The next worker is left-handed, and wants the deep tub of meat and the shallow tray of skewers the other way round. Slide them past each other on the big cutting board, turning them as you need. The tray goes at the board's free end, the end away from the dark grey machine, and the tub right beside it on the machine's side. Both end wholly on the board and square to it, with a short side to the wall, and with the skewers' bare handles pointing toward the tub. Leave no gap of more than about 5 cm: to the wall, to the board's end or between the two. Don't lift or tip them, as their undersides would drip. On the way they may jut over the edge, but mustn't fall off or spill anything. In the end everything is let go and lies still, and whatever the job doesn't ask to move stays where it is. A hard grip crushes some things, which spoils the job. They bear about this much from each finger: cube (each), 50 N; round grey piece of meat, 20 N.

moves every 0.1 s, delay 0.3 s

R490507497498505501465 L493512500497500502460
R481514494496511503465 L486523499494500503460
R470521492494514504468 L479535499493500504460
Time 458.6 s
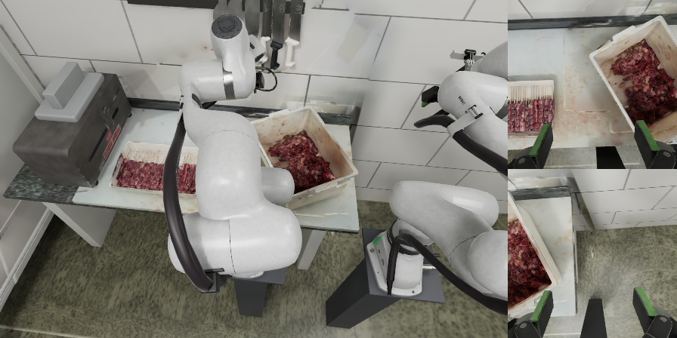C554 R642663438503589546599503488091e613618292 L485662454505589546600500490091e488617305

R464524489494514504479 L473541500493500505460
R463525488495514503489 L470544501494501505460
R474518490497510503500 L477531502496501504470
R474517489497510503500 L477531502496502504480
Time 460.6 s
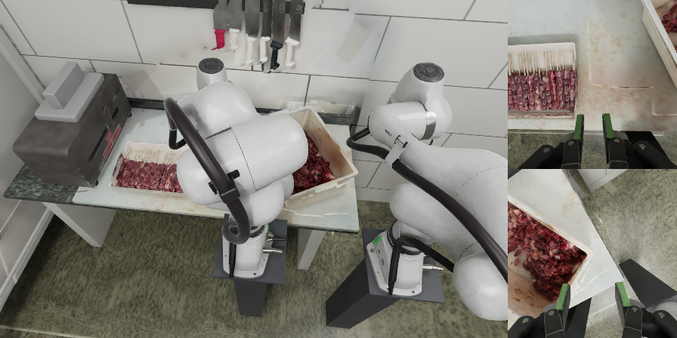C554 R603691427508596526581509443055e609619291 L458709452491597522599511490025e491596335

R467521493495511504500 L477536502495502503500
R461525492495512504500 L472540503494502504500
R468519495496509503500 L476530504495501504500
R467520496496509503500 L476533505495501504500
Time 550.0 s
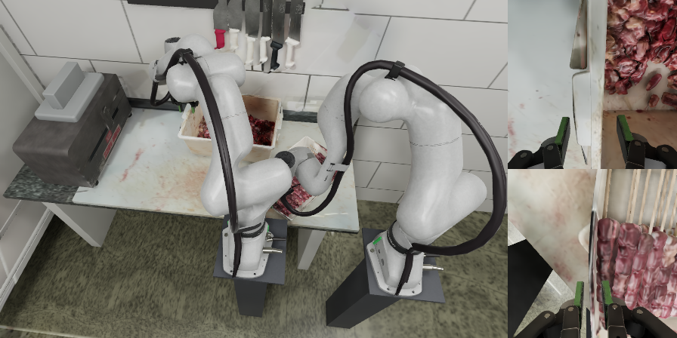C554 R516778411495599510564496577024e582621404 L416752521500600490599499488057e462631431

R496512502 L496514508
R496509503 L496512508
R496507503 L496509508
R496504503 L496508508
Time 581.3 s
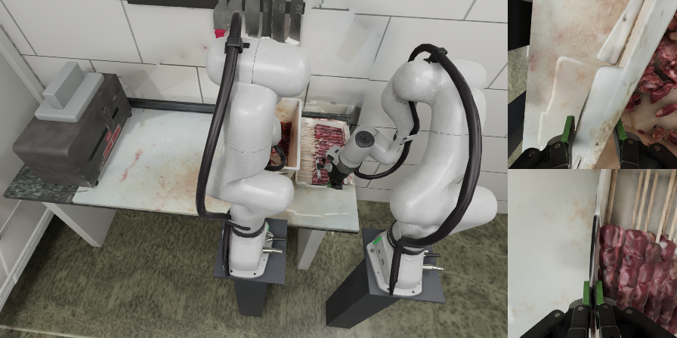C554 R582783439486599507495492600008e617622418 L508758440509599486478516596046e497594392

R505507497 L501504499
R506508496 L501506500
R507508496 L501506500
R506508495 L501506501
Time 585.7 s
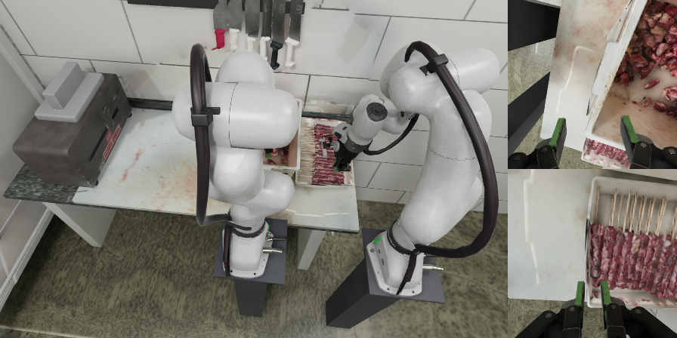C554 R582750439486599507496492600022e600604394 L508725440509598485478516596065e487591353

done
